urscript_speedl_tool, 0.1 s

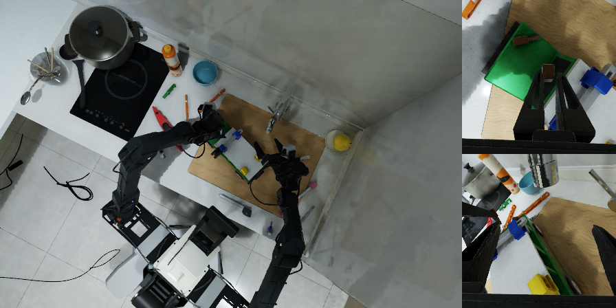R 144 1265 245, -41 24 88, 82 52 24, 93. L -46 1293 317, 33 86 39, 94 -27 -19, 10. Camera 1458, 1 99 16, 100 -1 0

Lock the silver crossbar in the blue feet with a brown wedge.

speedl(in_tool([0.009, 0.005, -0.004, -0.01, 0.04, -0.02]), a=5) # right
rq_move(1) # right
speedl(in_tool([0.009, 0.056, -0.010, -0.05, 0.28, 0.70]), a=5) # left
rq_move(255) # left
